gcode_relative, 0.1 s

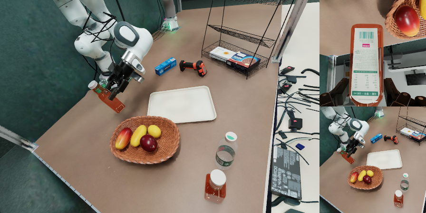R 279 -270 223, -29 -85 -44, 93 -36 7, 59. Camera 824 -542 635, -46 51 -73, 86 46 -21

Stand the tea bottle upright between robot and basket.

G91 G1 X-5.4 Y-3.3 Z-12.5 A-1.7 B1.4 C1.2 S18.1
